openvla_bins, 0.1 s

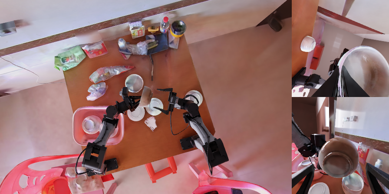R 62 10 1187, -97 -20 -10, 20 -98 -1, 95. L -23 7 1254, 91 -41 1, -17 -38 -91, 7. Camera 1461, -1 -7 -100

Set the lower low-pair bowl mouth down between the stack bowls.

125 127 130 126 127 126 250 128 128 128 128 128 128 0
